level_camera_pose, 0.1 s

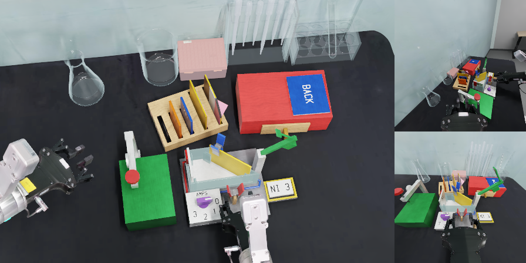R 85 986 301, -13 45 88, 99 0 15, 44. L -210 851 344, 63 42 65, 66 16 -74, 17. Camera 1084, 0 91 42, 100 0 0
R521747325487545588599500515044 L448713336563542565566516426017

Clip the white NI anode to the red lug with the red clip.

R520749329486544589599501515044 L448713336563542565566516426018
